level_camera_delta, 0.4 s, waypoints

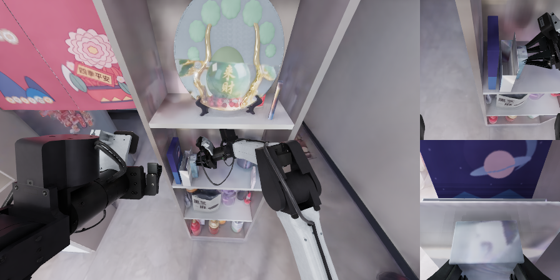R -75 509 430, -91 40 5, 5 -2 100, 34. L -186 298 227, 5 58 81, 100 0 -6, 97. Camera 630, -2 67 74, 100 3 0

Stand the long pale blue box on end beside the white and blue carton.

R488504500499501499490 L500500499500500500501
